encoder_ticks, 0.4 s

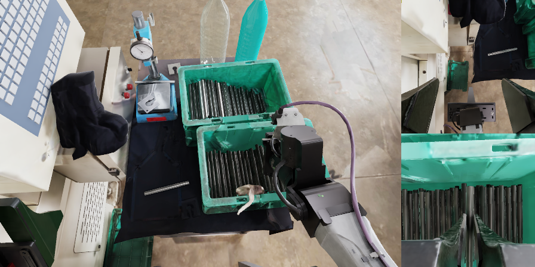R joints 9 65 41 -18 7 6, 313 -198 134, 74 -1 -67, 0 -100 1, 10. L joints 8 48 93 -81 7 5, 155 234 369, 81 -1 -59, -1 -100 0, 87. Camera 107 -10 706, 43 -2 -90, -5 -100 0
2151,2790,2517,1839,2129,2114,10,2138,2598,3103,1131,2123,2106,87

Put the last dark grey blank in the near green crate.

2171,2854,2501,1904,2111,2120,0,2138,2598,3103,1131,2123,2106,87
